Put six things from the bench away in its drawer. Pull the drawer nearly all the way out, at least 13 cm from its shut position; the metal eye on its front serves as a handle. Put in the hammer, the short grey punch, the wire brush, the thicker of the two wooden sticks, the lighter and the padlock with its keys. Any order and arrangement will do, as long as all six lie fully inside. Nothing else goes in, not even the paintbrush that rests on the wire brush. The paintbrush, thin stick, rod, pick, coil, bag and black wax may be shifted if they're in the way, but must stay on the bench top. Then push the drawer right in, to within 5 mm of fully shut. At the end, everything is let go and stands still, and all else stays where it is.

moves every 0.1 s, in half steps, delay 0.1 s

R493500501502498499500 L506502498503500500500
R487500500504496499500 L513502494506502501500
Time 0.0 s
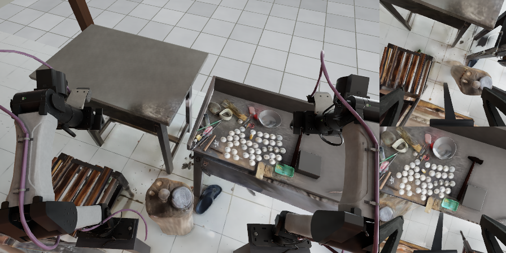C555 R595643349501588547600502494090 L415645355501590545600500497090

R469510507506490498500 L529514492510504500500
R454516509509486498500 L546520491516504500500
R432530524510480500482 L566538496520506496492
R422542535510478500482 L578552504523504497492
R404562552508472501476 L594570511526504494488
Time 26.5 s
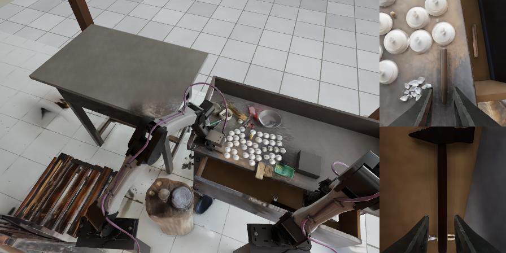C555 R623738306502600501466501406029 L527718370546585476452501412015

R505372519506496498500 L493508501501500504492
R474370509498492507500 L490508500501500507494
R444382517493478511500 L495472504505500503494
R430392531490466510500 L500438510508500501494
R419416553489450509505 L503396507513500500494
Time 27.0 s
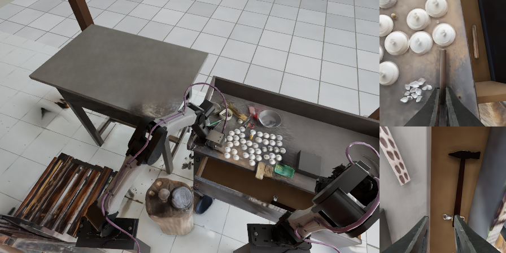C555 R628715312511599508471511405029 L527718370547585476452502412007

R417432570488440504505 L507356505517498499494
R413456596487424497506 L506364479518496509494
R414472616488412492500 L505380455515494519494
R416486632489402486506 L501416425513490536494
R420490640493398482500 L494452404509488549494
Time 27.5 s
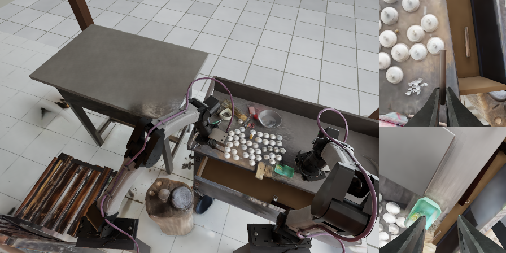C555 R610703335509599508522506403038 L528707365538590479451501413007

R425486646498396478505 L489490401507484556494
R428482649502394477500 L487508410509480559494
R430482652505390478500 L483520434510480551494
R428482653506388479500 L481536454509480546494
R427482654511386481500 L475538479505482535494
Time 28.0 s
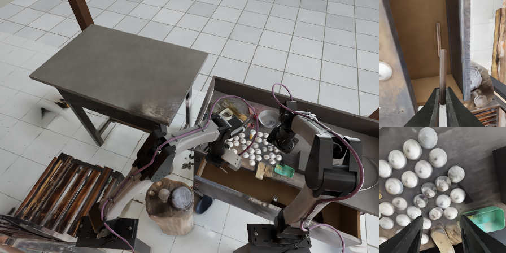C555 R593702365512598514579500438043 L529710342507598482454487412007

R424482654513384481500 L478528495505484525494
R422482651515380483500 L485502510504488512494
R416484650514378486500 L493486513505490503494
R417488642512382490500 L497480515506492501494
R417496629510386490500 L497480513504492499494
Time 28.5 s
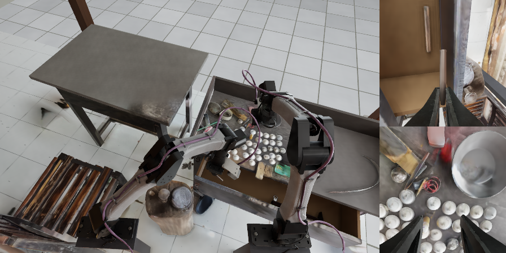C555 R579700397507595530600492503043 L526717339494598482460482410007

R425504602507400492500 L499480514504494499494
R430512582504410492500 L497480513504494499494
R442522549499428496500 L499480511
R453530531496442498500 L502480509
R464536503491460502500 L503480507
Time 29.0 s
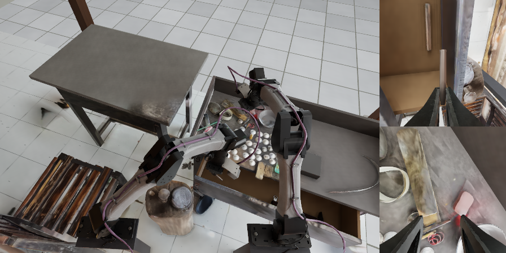C555 R568702419495593537584484551043 L526717339493598483461482410007

R472538491490474503500 L503482507
R477526488493484503500 L505484506
R480514491495488504500 L502488506
R479508494497490505500 L503488503
R479508494497492505500 L503488503
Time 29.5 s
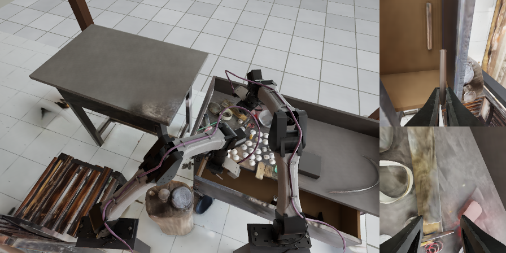C555 R567706419493594534578484561043 L526716340493598484462482409007

R481508492497492505500 L504490502
R481508492497492505500 L503494500
R484508493497494505500
R488508494497496505500
R495508494
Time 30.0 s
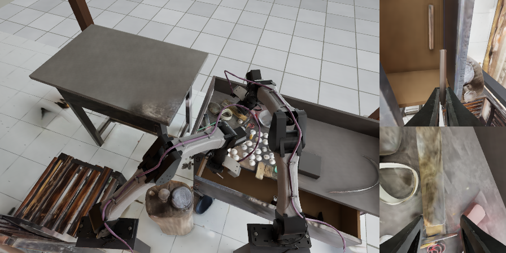C555 R564706419490594533576485563043 L526715340494599485462484409007

R499508496
R502506496
R503506497
R504502499
hold
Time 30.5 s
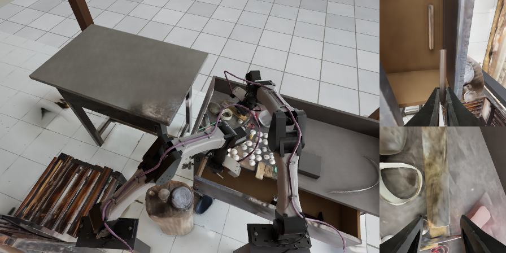C555 R564707419489594532576487564043 L526715340494599485462484409007

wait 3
R504494502504502499500 L500512500
R503490503506502501500 L500520500
R504508502504502499500 L497538500
R503516507507504499500 L494552499
R502522512507504499500 L494568499
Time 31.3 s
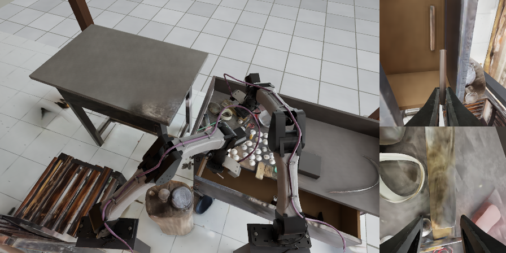C555 R564711416489595529576489564043 L526717340495599485462484409007

R503524513507504499500 L497578503
R502512519507504499500 L496598501
R503512516507504499500 L494616499
R504508512504504499500 L498620504
R504502512504504499500 L501618507
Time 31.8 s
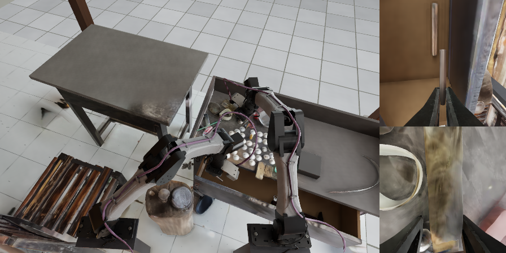C555 R564716416489595530576489564043 L527727341497599486462486409007

R504498512504504499500 L504598512498500501494
R502494512506504501500 L512576518500500497494
R503494513506504501500 L515556519
R502494512506504501500 L514548514502500496494
R502494509504502499460 L506546508502502499514
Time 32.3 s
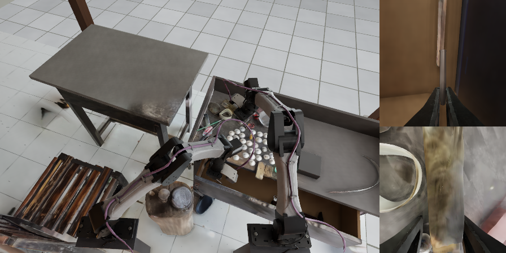C555 R564717417489595530576489564043 L528738342496599485462485409007

R502496506504502499460 L505546509503502497512
R503498503502502499469 L505546509503502497510
R503498503502500499469 L505546509
R501498502502500499469 L505546509
L505546509
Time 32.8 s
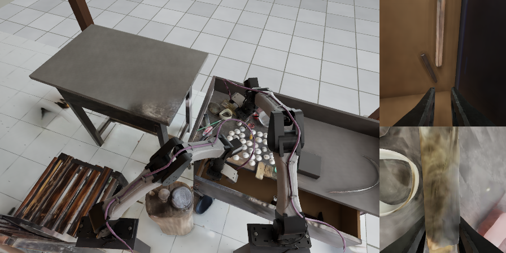C555 R564716418489594532577488563032 L528738342496599485462484409018

L501530507
L497514505
R500476503508500504490 L494486502
R499456508516500507490 L491454502
R493434513529498517490 L498408504
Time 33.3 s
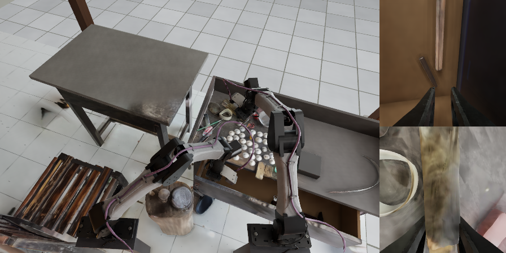C555 R564716418489594533577487563032 L528741341496599485462485409018

R489412519539498525490 L505372506505500493500
R486408527547498536490 L493358495502496493500
R482404541557496541490 L480358485499490496500
R481404546563496546490 L470376473496476488500
R480404545566494547490 L464398462495464481500
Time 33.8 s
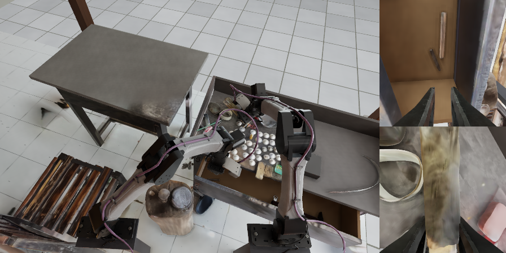C555 R564714415480587544579488560032 L530722343503599489461491408018

R481402544565494545490 L468426454494444464492
R483404539564492544490 L489438458498430447492
R482410538552492532490 L506458459506412428492
R479414535540492524490 L523470468514400412500
R480412532530494514490 L531482475524390406493
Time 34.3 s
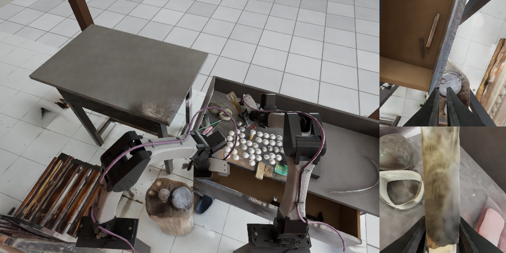C555 R564710417462565566582491556032 L516709332525597495497495400006

R483412527524494511490 L545480482535386400500
R485402520521494506490 L550482498547384403500
R487384519521494504490 L541482513554380405500
R494366505517488499490 L534486529558382412500
R502358493512484493490 L522496536558386419500
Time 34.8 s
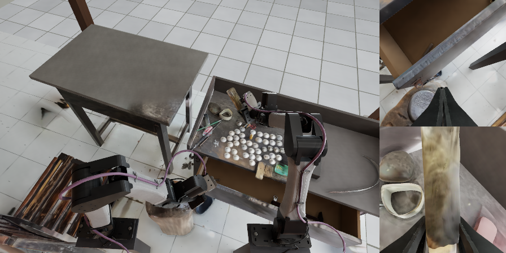C555 R563705419460561569582491556032 L515717320552576539553508416000

R515370465503474482490 L516504541552400427500
R528390436493466475490 L510502541545414432500
R549424401478460464490 L517500537536434440500
R560454380468454457490 L518506532527450450500
R558476371465450456490 L499522521518468468500
